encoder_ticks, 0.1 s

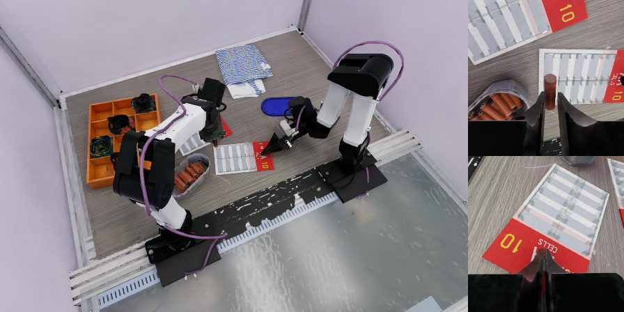R joints 27 100 10 55 -62 -48, 165 -65 21, -7 96 -27, 96 14 25, 0. L joints -44 85 59 -36 -8 -28, 244 87 101, 40 -22 -89, -26 -96 11, 13. Camera -265 248 873, 47 -21 -86, -42 -91 0
2351,3188,2162,2677,1342,1502,0,1546,3020,2714,1639,1960,1735,13

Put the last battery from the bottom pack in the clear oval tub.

2353,3201,2153,2612,1378,1514,0,1582,2892,2649,1579,1945,1681,0
